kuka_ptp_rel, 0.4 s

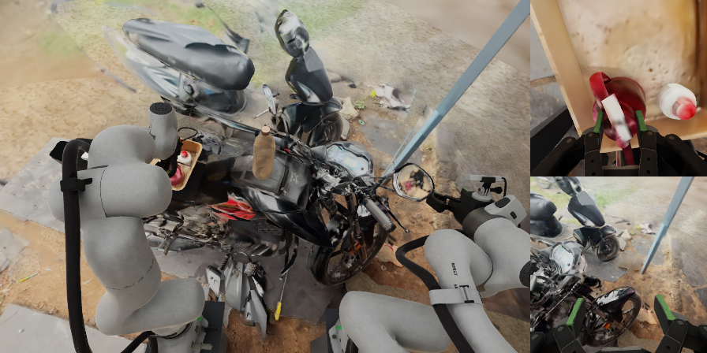R joints -9 -70 -37 -173 -4 159 -38, 354 -495 1199, 85 0 -53, 3 -100 4, 91. L joints 13 15 -2 -123 15 139 -66, 561 433 935, 1 16 -99, 93 -38 -5, 45. Camera -120 23 1950, 54 2 -84, 6 -100 2

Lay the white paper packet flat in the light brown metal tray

L: PTP_REL {A1 0.00, A2 -0.06, A3 0.00, A4 -0.13, A5 0.11, A6 -0.09, A7 -0.10}
L: GRIP(72.1)
